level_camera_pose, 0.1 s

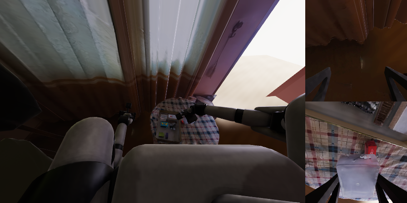R 297 615 385, 12 99 3, -17 -1 99, 53. L -221 644 464, -14 69 71, 97 22 -3, 89. Base. Camera 722, 0 72 70, 100 0 0
R574654346512599503483499599053 L445661366486569571597522497089 B500500500

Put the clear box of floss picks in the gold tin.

R569654342513599502489499599049 L445661366486569571597522497090
